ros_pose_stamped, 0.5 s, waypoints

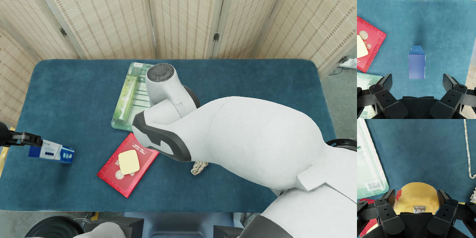R 424 67 102, -8 -1 -100, -34 -94 3, 69. L 279 466 271, 9 2 -100, -8 100 2, 85. Camera 149 -3 870, 38 4 -93, 8 -100 -1
right_pose: {position: {x: 0.4239, y: 0.0674, z: 0.1019}, orientation: {x: 0.984, y: -0.174, z: -0.036, w: 0.011}}
right_gripper: {position: 0.0694}
left_pose: {position: {x: 0.2785, y: 0.4657, z: 0.2712}, orientation: {x: -0.041, y: 0.998, z: 0.010, w: 0.048}}
left_gripper: {position: 0.0848}

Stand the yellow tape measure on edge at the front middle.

right_pose: {position: {x: 0.3743, y: 0.0446, z: 0.1157}, orientation: {x: 0.928, y: -0.348, z: 0.122, w: 0.054}}
right_gripper: {position: 0.0293}
left_pose: {position: {x: 0.2788, y: 0.4660, z: 0.2702}, orientation: {x: -0.041, y: 0.998, z: 0.011, w: 0.047}}
